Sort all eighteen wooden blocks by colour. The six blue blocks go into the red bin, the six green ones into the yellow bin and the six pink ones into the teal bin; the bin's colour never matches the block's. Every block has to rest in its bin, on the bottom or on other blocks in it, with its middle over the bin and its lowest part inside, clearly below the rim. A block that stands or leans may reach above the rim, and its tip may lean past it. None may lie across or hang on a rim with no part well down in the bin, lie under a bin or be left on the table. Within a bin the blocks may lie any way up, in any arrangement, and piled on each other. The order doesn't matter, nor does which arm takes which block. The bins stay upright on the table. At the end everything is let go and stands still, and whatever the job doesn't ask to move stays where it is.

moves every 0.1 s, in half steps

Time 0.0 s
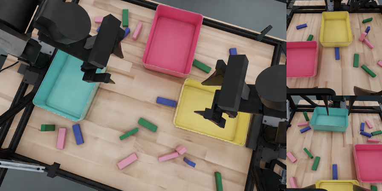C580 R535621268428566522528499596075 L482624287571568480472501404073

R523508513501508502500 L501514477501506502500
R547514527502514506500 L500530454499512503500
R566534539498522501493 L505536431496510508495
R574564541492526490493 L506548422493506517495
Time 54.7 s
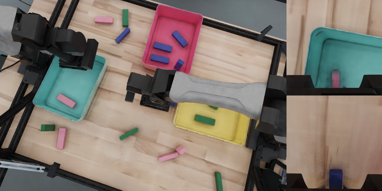C580 R521679272500600499523501597028 L436673309529595494481500402029

R501500502500502500488 L525430492498504482500
R501500504500500500492 L517428482496514482505
R501500502500500500491 L499430471496522489505
R501500502500500500492 L492436469497526491500
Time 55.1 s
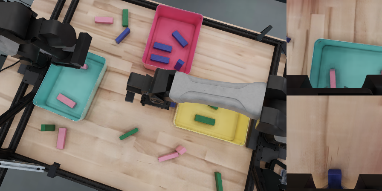C580 R521679272500600499523501597021 L437661306537593490475500403033

R492494503503500503490 L492440456494534489506
R486490502504500505490 L485446448494542489506
R471470507504500505490 L478458440494550489500
R456452513502498506490 L476464440492550490500
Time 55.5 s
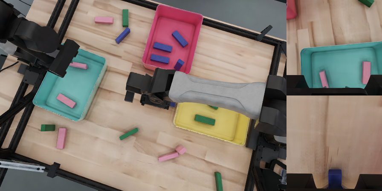C580 R520678273501600499523501597021 L435651297539589478453499412038

R441432526503502509490 L474476446493548492500
R436422536505506515490 L473482450496544493500
R447430537505508515490 L479488461496536495500
R457430542506512519490 L480490465497532497500
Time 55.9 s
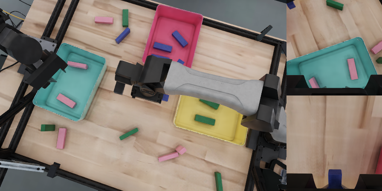C580 R512667277496600501525500597021 L431648289536587467434499425038

R468426542507514521490 L480492465497532497500
R470422544508514523490 L477492461496534495500
R483420552508518525490 L474496454494540496500
R496424558508522523490 L472496448494544496500
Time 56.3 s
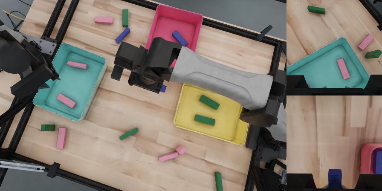C580 R510659285488599504531500595021 L427647283531585458421499439038

R502436546506520517490 L480500458497534497500
R508428550506522519490 L473512456500536500500
R514422554508522518490 L467522450501542502500
R521422563508526518490 L459532440501548502500
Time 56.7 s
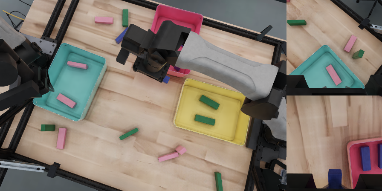C580 R513658294487599505541500591021 L422646274522583449409499458038

R524416572509528520490 L453542440501550502500
R533420573508530518490 L453556440501548502500
R539424567508530516490 L456566443503544501500
R545430561507530515490 L466574448503536501500
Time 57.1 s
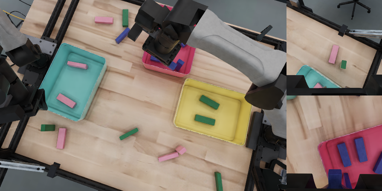C580 R520656306487599508555501584021 L417650260510578439402500483038

R549436558506528513490 L472582454501530502500
R552442556506528511490 L480586471503522501500
R553452558508530510490 L481584481505518503500
R546478550508528512490 L484574490507514502500
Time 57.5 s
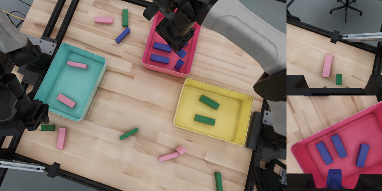C580 R529655317486598511567501575021 L415658252505575434400500493038

R540496544511526515490 L486566496509512503500
R526516523509518514490 L488560502511508503500
R515524508508514512490 L489556504511508503500
R505504496508508510490 L489548510511506503500
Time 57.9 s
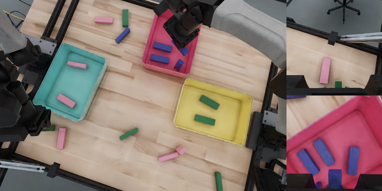C580 R533666323484598515573502568021 L415662248503575433400500497038

R501496491505506509490 L491544511509504503500
R495488497508506510490 L492542509509504501500
R492476501508506512490 L493540511509504501500
R493476498507504508490 L493540511509504503500
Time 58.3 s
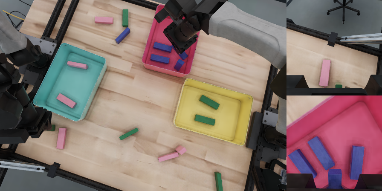C580 R534672322484598515574502567021 L415662247502574433400501497038

R494478500507504508490 L494538508509502501500
R492472501507504508490 L495538510509502501500
R493474498504504507490 L494536513509502501500
R490474501504502507490 L494536515509502501500
